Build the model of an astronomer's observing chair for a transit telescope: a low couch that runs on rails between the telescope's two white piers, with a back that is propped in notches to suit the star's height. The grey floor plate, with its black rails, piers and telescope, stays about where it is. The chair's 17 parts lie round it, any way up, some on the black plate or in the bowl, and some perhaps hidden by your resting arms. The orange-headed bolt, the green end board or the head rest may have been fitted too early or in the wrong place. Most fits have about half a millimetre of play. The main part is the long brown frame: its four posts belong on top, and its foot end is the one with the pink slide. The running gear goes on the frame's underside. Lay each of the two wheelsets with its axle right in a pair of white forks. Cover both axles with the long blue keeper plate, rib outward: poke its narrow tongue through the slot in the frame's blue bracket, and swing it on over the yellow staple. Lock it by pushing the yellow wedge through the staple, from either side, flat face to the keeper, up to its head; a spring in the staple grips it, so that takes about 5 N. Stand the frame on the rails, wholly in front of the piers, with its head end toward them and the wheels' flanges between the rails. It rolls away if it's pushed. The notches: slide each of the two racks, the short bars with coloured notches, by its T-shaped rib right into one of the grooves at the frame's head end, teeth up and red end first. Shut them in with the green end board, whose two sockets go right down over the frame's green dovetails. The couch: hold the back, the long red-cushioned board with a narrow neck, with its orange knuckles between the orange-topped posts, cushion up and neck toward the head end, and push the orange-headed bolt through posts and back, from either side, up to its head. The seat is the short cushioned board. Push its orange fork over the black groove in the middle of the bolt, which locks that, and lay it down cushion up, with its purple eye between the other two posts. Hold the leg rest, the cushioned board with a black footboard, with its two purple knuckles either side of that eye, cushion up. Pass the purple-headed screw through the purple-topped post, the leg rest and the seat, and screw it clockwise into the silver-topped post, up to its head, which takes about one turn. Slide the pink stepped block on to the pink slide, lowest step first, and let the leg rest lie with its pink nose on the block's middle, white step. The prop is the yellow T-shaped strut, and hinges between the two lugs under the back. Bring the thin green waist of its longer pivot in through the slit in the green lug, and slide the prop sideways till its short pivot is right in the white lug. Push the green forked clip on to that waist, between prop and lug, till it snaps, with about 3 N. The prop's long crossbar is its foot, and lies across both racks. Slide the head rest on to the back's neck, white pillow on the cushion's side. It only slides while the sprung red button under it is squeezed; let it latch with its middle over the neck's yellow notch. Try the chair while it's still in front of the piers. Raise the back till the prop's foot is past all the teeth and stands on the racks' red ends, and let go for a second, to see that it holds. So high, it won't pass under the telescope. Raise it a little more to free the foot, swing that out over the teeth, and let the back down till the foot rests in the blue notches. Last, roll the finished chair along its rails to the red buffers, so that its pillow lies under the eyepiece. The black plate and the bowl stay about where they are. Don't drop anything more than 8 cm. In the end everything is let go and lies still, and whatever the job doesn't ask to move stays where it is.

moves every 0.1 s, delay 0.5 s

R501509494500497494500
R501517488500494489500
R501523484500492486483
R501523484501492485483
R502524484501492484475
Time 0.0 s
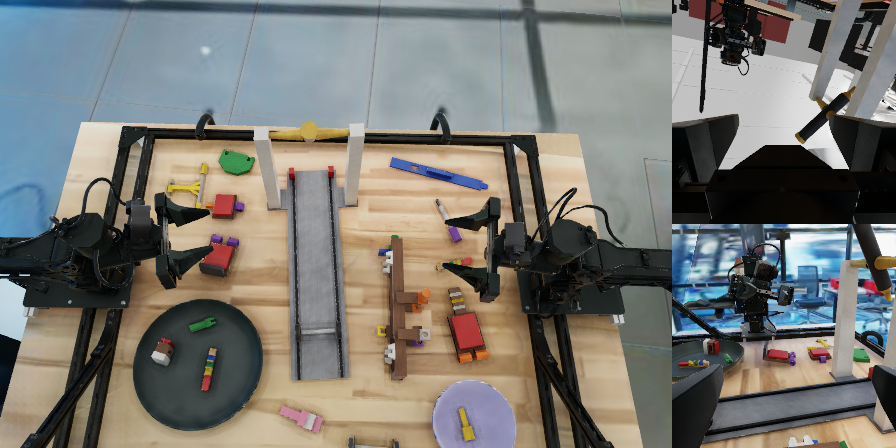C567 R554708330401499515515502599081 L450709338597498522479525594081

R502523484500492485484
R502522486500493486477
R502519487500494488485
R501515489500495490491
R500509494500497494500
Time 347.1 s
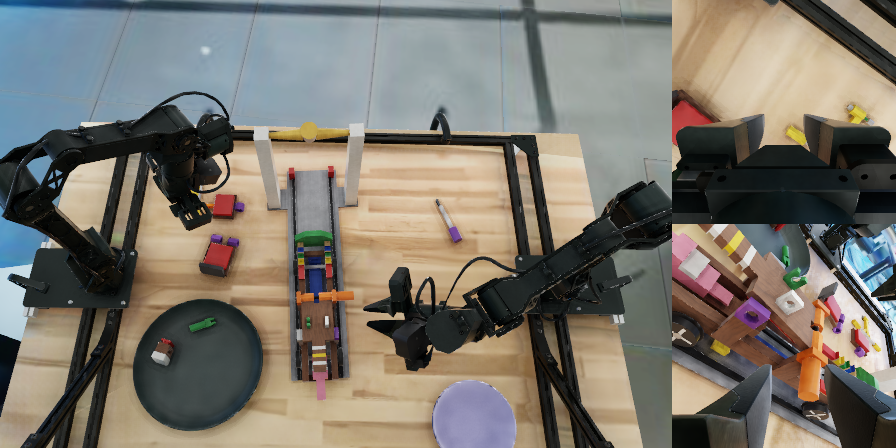C567 R520727302414548518478433571028 L423739363476596488448498586035

L498505514500508503500
L499505514500507503500
L500505513500507503500
L501505512500508503500
L501504511499508503500
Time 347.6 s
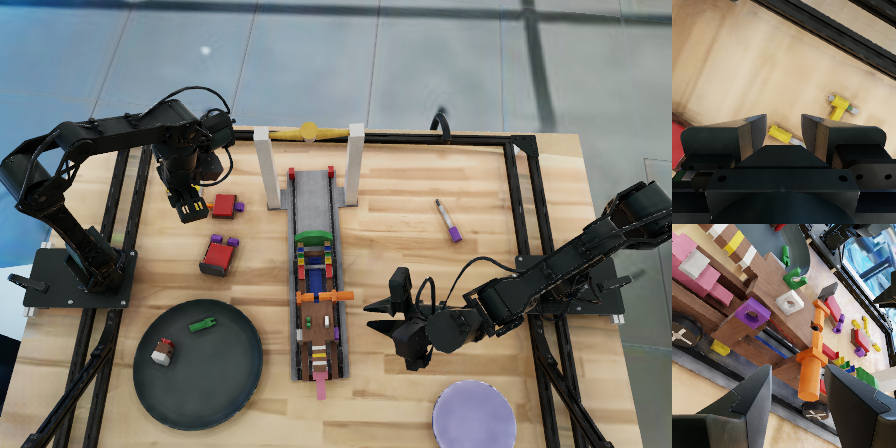C567 R520727302414548518478433571028 L421741369471595491459496591030

L502504511499507503500
L502504509500506503500
L501503508500504502500
L501503506499504502500
L502503506499505502500
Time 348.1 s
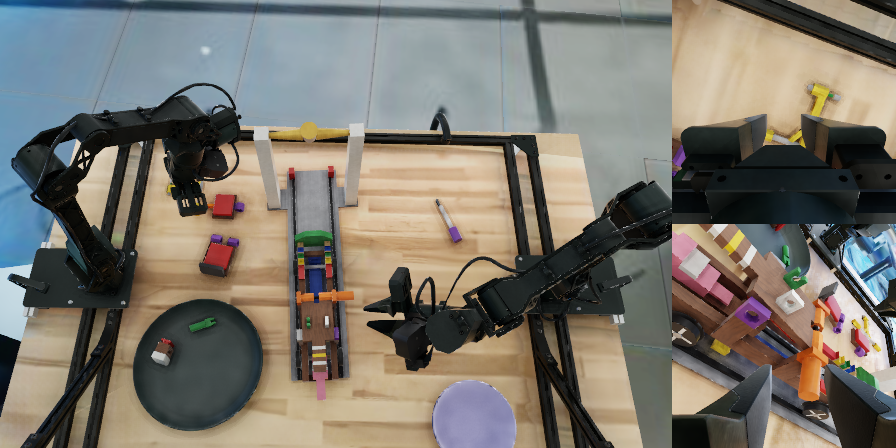C567 R520727302414548519478433571028 L421744376466594495472495596030

L502503506499505502500
L502503505499505502500
L502502504499504502500
L502502504499504502500
L502502505499504502500
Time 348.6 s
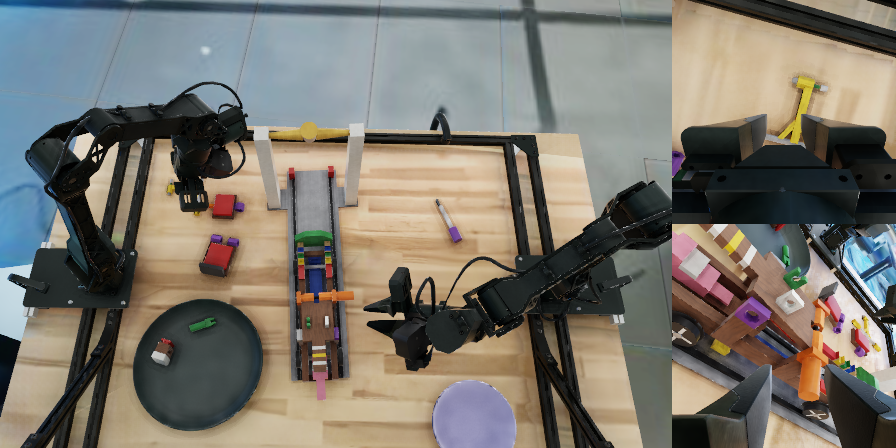C567 R520727302414548519478433571028 L422746379461592497480495598030

L501503504499504502500
L501501503
L501502502499504502500
L502503503498505503500
L503503503498506503500
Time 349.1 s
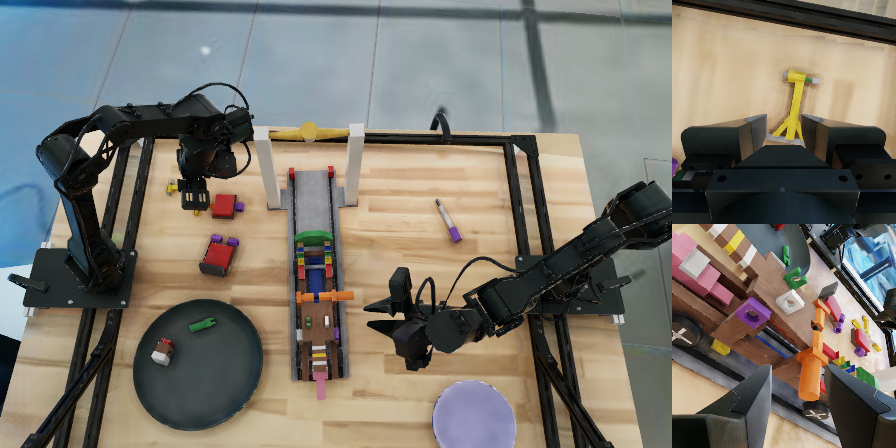C567 R520727302414548519478433571028 L423747381458591499488496599030

L502503503498506503500
L502503503498506503500
L502503503499506503500
L501501502499503502500
hold
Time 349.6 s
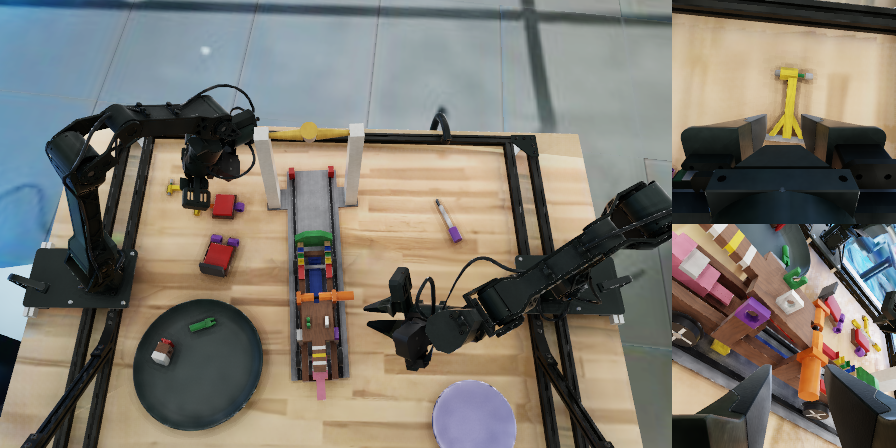C567 R520727302414548518478433571028 L423748383455589500495498600030

hold
hold
hold
L499503500
L497506500
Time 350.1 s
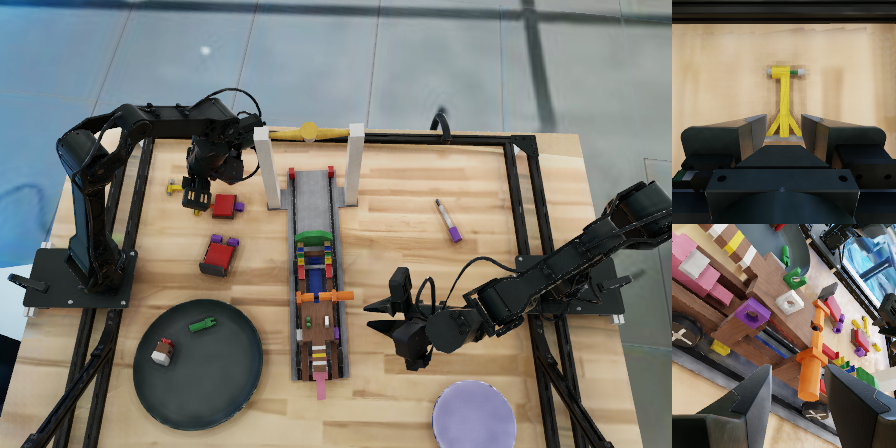C567 R520727302414548518478433571028 L424749384451587501502500600030

L496507500
L497507500
L497505500
L497505501
L497504500
L498504500
L498504500
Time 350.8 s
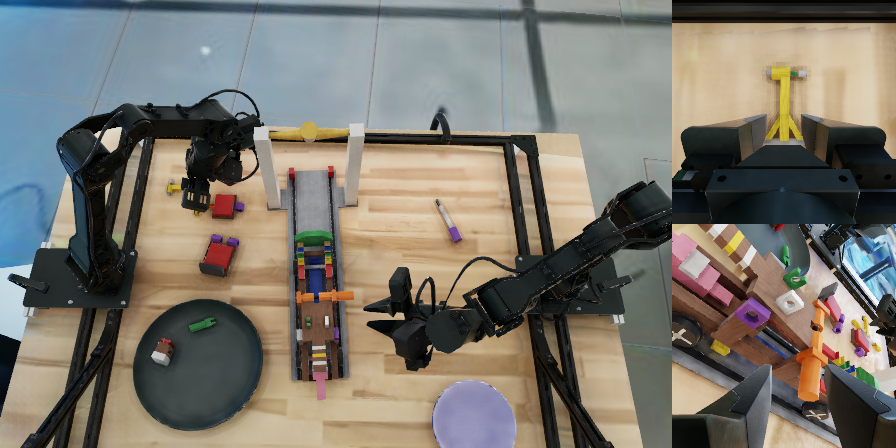C567 R520727302414548518478433571028 L423752384451587501502500600030

L497504501
L497504500
L497504500
L498505500
L498505500
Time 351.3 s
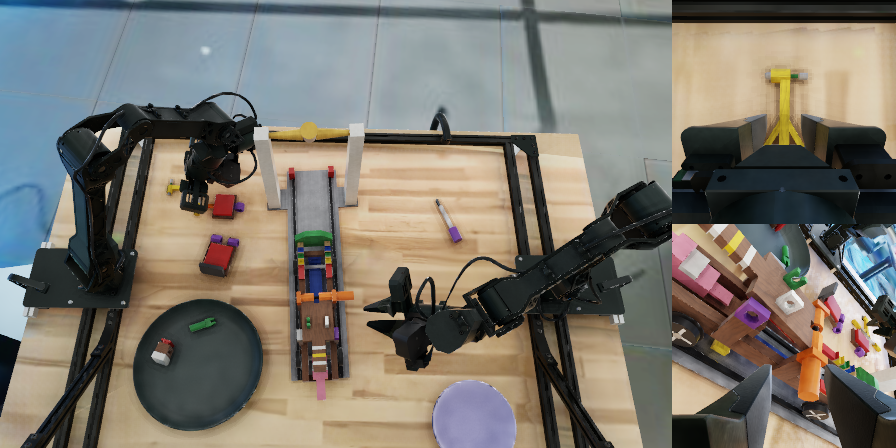C567 R520727302414548518478433571028 L422754384451587501502500600030

L497504500
L498504500
L499502500500501500471
L500500500501501500471
L499500500501500500483
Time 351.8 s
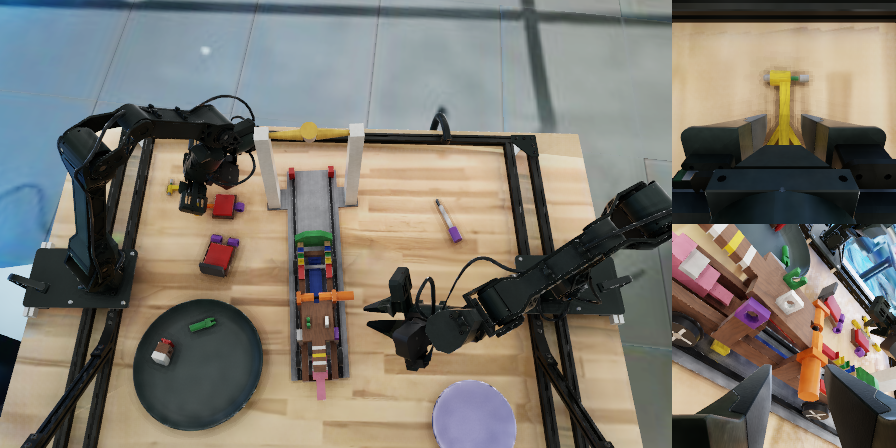C567 R520727302414548518478433571028 L420756384452587501502500600030

L499500500500500500493
L500500501500500500493
L501500500500500500493
L500499500
hold
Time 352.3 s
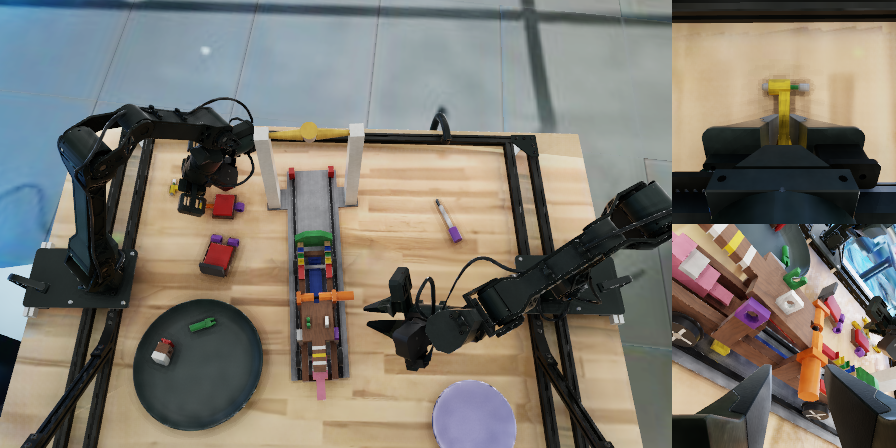C567 R520727302414548518478433571028 L420757384451587502503500600009

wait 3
L500494500
L500488500
L501485500
L501487500
L500487498502494497493
L499487495505489494493
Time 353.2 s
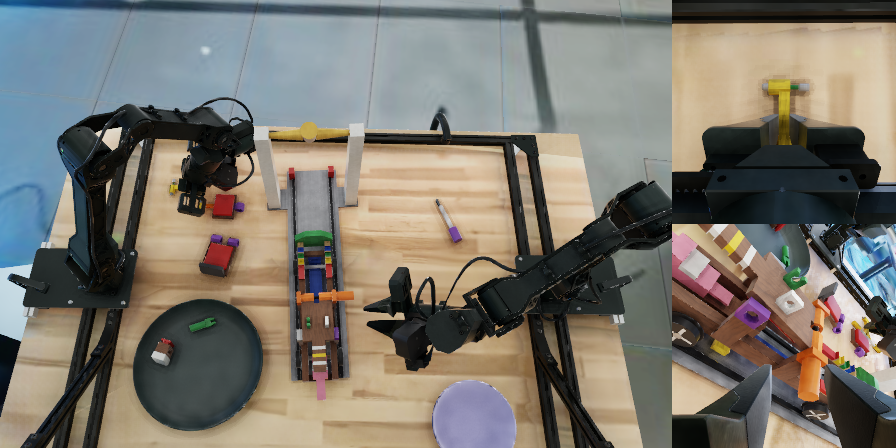C567 R520727302414548518478433571028 L420757384451587502503500600009

L499489495505489493493
L501490493503491495493
L502490492503492496493
L502489491503491495493
L502489490502491495493
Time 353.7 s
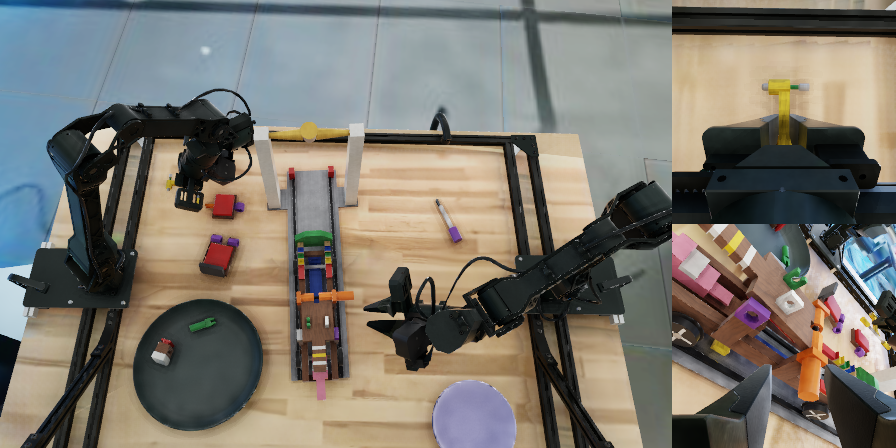C567 R520727302414548518478433571028 L419750383454589501496497600009

L501493493501494497493
L502493493501495498493
L503492491501494497493
L505490489501493496493
L504490488501493496493
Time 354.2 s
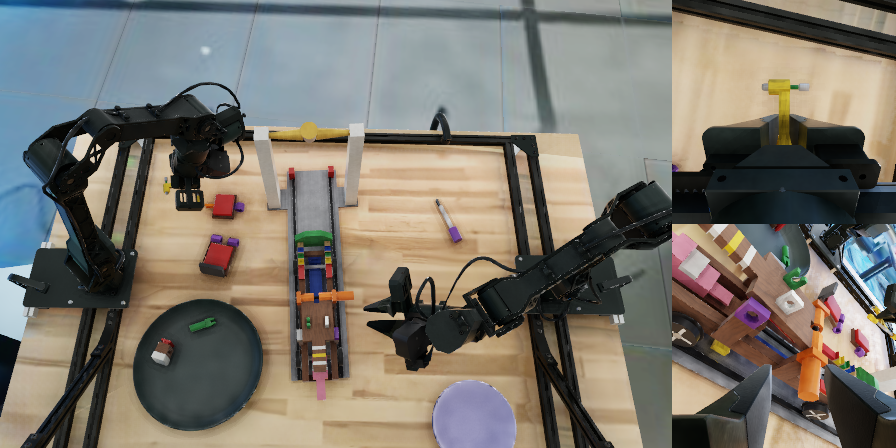C567 R520727302414548518478433571028 L420744379462592499480493598009

L504490489501493497493
L503493492501495498493
L504493491501495498493
L506492490501495497493
L506491488500494497493
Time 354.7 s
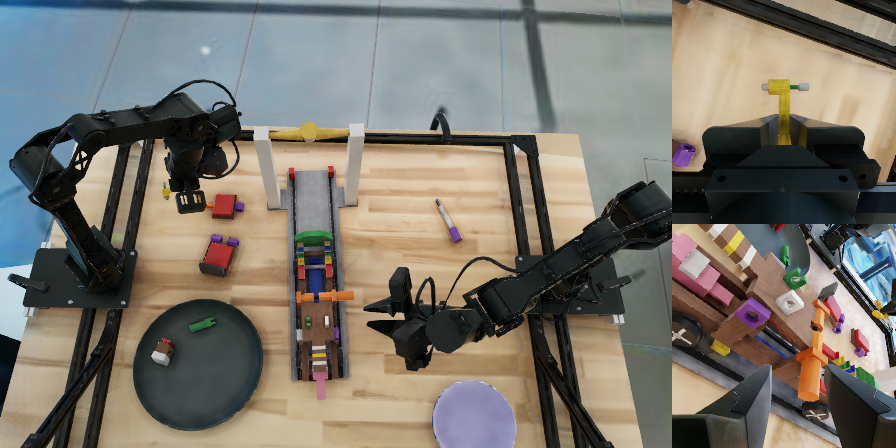C567 R520727302414548518478433571028 L421740375467594497470492595009

L506491489500494497493
L506492489500494497493
L506492489501494497493
L506493490500495498493
L506493491500496498493
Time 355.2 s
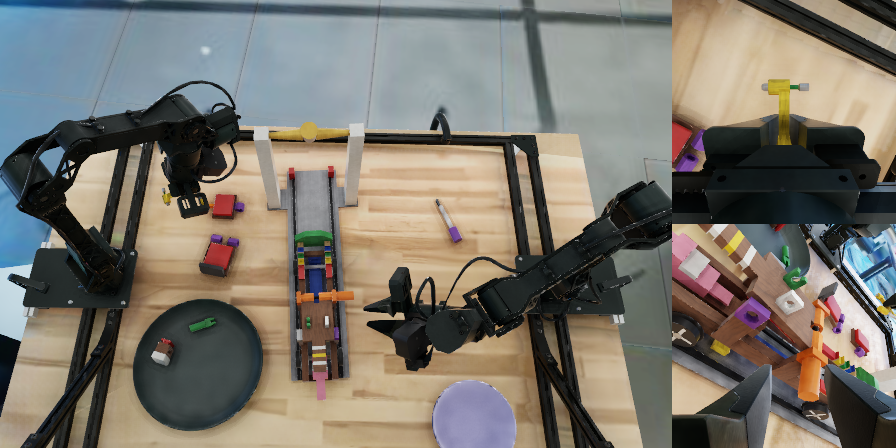C567 R520727302414548518478433571028 L423736370471595496461492592009

L507493490500495498493
L508492489500495498493
L508493488500495498493
L508493489500495497493
L508493489500495497493
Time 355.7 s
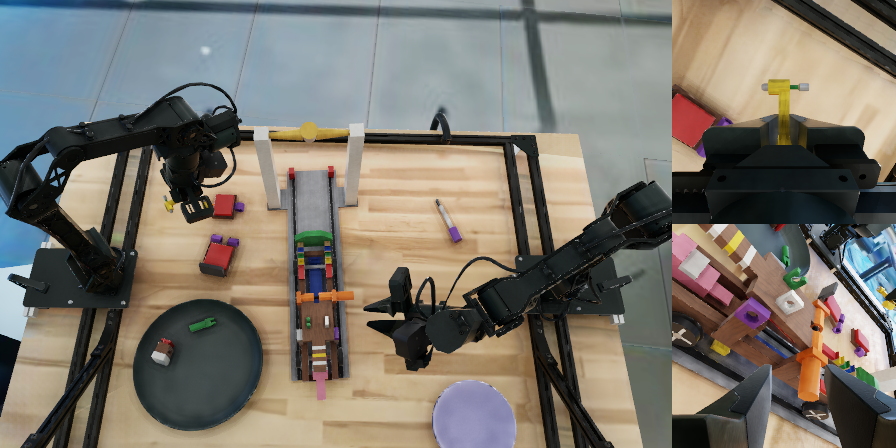C567 R520727302414548518478433571028 L426733365474596493452493588009

L508492489499494498492
L507494491499495498492
L508494491500496498492
L508494490500496498492
L509494489499495499492
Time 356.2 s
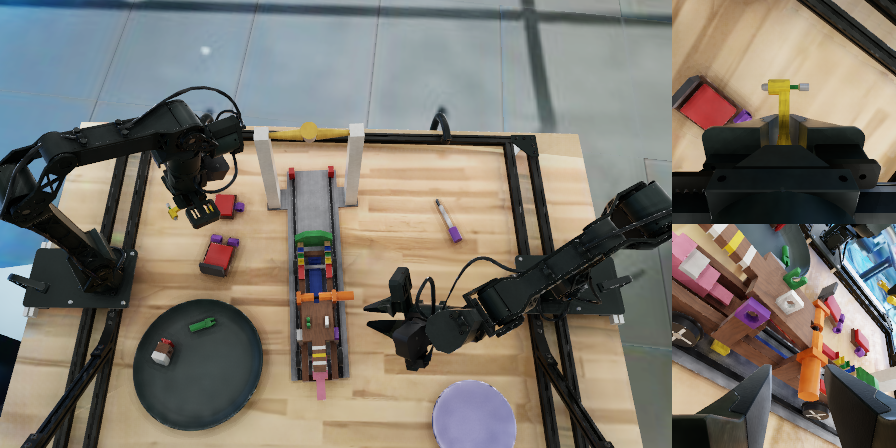C567 R520727302414548518478433571028 L429729359479597491445495583009

L509494489499494499492
L510494490500495498492
L510495489499495498492
L510495489499495498492
L509494489499495498492
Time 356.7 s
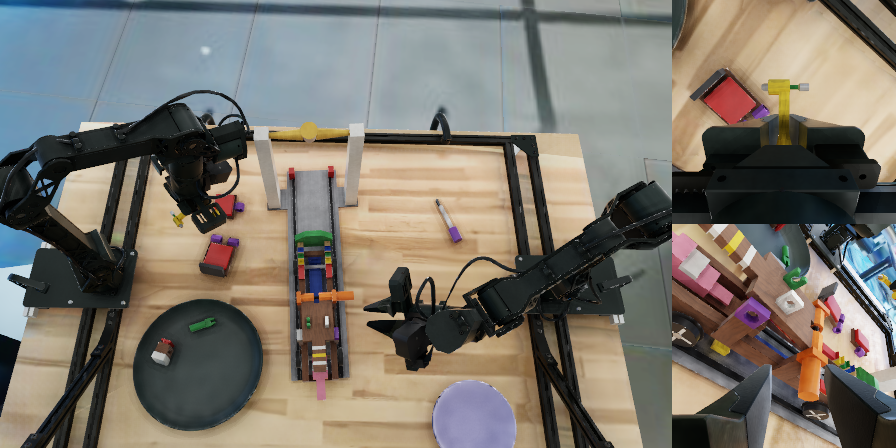C567 R520727302414548518478433571028 L433726354481598489438497578009

L506496493499497499492
L507496494499497499492
L509496492499496499492
L511496489499496499492
L510496489499495499492
